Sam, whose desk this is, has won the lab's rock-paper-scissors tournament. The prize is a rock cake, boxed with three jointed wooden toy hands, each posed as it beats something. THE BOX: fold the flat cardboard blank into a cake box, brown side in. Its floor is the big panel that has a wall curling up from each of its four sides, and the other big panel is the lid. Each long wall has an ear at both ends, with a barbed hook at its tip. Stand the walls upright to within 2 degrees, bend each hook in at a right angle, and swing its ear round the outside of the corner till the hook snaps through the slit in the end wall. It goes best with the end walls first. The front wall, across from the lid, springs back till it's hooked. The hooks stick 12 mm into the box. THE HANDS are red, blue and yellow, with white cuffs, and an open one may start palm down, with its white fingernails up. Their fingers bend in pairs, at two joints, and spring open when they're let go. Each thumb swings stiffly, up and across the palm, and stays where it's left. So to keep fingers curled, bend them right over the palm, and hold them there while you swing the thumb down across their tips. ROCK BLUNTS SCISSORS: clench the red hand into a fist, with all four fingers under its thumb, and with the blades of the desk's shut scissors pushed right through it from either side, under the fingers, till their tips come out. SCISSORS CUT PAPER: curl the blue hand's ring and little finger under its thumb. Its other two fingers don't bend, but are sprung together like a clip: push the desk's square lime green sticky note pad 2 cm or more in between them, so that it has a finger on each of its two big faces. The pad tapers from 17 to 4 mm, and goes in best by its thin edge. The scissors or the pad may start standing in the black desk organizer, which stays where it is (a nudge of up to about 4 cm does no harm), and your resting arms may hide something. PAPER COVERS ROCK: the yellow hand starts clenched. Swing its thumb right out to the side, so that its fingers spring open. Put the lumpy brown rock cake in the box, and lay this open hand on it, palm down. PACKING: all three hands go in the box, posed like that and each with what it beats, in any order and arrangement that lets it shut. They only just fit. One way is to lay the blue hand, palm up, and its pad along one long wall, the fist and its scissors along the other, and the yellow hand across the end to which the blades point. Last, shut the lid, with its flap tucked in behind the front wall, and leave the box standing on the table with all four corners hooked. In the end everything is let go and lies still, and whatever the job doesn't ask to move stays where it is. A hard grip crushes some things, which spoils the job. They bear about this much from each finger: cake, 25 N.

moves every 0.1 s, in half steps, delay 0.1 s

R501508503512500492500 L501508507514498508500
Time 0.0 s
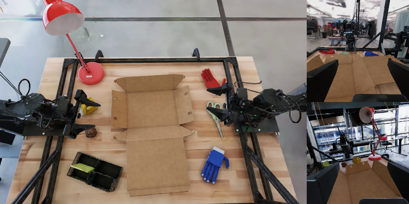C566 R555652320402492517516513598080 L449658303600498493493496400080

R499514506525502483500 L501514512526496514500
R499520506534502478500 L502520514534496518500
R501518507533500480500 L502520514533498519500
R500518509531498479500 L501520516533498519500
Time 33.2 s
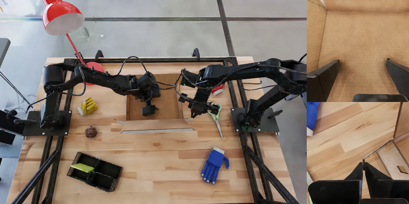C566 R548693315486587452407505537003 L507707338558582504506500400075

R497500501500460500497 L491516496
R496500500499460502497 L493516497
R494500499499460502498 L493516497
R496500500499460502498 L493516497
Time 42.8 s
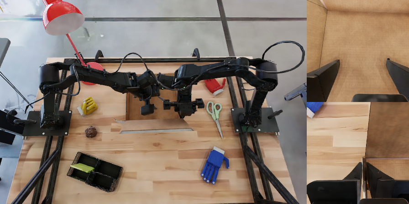C566 R535692314504589454400503497006 L505703338554584503506499400075

L431452464503532508477
L436464466503528508483
L445472471504522506490
L443476470502522505483
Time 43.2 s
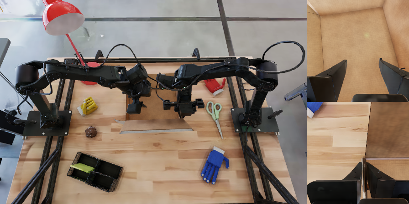C566 R535693314504589454400503497006 L494691332550586495487502401051

L440478468500526504484
L445478471500524504489
L443482470502524505484
L438484467502524505486
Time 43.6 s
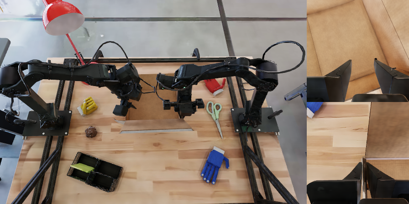C566 R535693313504589454400503497006 L483685326546588488471502404035

L445488471500522504491
L445492471499524502494
L442494469499524502495
L445494471499524502500
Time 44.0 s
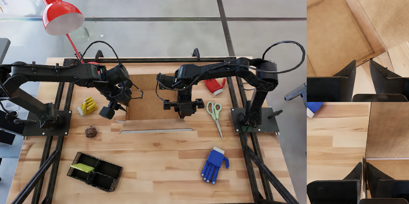C566 R535693313504589454400503497006 L472683320541589481457501410020

L468496483499514502500
L475500487500510500500
L474504486500510500500
L472506485497512501500
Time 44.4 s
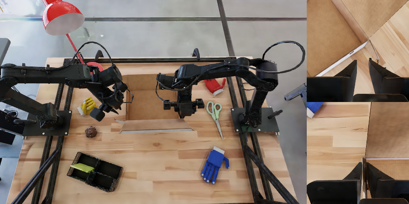C566 R535693313504589454400503497006 L463682316538589476445501416017

L477502487497510501500
L483502490500508500500
L485504493
L487502494500506500500
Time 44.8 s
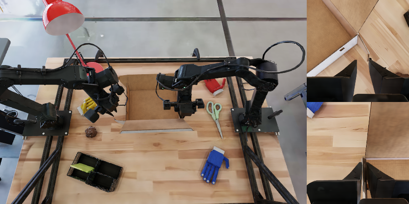C566 R535693313504589454400503497006 L459682314536589473440500420017

L489502495
L490502493500504500500
L490502493
L491502496498504499500
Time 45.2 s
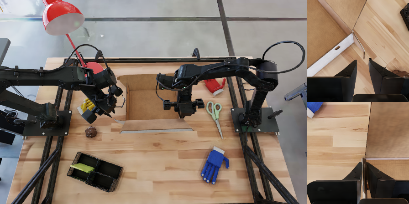C566 R535693313504589454400503497006 L457683313535589472438500422017

L495500498
L496502498
hold
hold
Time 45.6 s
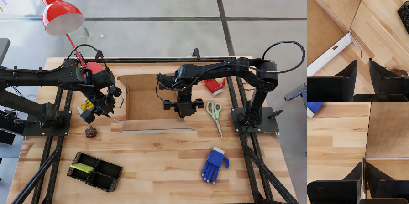C566 R535693313504589454400503497006 L455683312535589471436500423017

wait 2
L507528494
L514556489499502502500
L513554491
L510534493
L508524493
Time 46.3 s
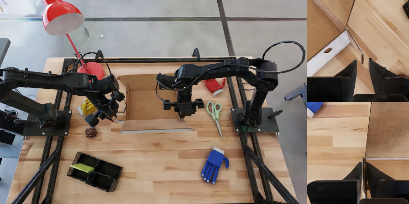C566 R535693313504589454400503497006 L457690311534589470436499424017

L504514495
L501504498
L499500502500500500483
L499500502500500500483
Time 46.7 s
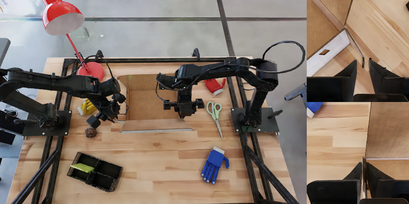C566 R535693313504589454400503497006 L458693310534589470436499423017

L500500500500500500493
hold
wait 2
L502500501500512500498
L502500501500522500498
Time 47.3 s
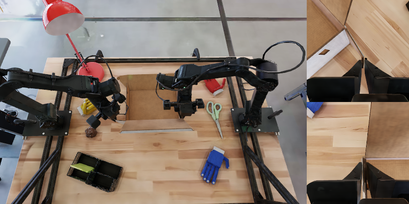C566 R535693313504589454400503497006 L458693310533589470435499424003

L504500502501534498498
L504500502500538500498
L504500502500540500498
L504502502498540499498
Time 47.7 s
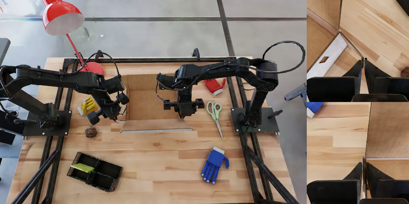C566 R536693313504589454400503497006 L459693311526589463419499441003

L504502502498540499498
L504500502500540500498
L504500500500540500498
L504502500500540500498
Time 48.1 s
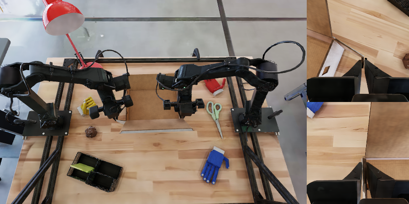C566 R536693313504589454400503497006 L459693311514589456406498465003

L504502502500540500498
L504502500500540500498
L504500500500538500498
L504502500500538500498
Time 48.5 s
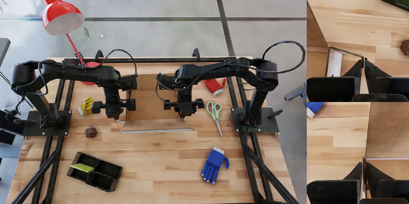C566 R536693313504589454400503497006 L460693312502589454400498493003

L504502500500534500498
L503502499500530500498
L503502499500516500498
hold
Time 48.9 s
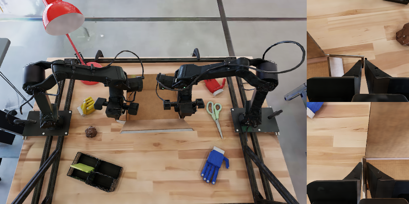C566 R536693313504589454400503497006 L461693312491588454401498515003

L502502501500500500514
L502502501500500500508
L502502501500500500506
hold
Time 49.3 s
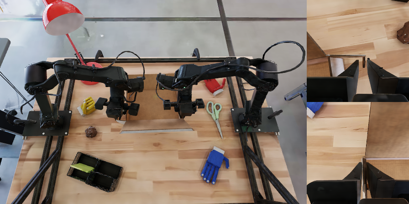C566 R536693313504589454400503497006 L461694312491588454401499516011

hold
hold
L500472500500498500500
L503444499500494500500
L508456497500486500510
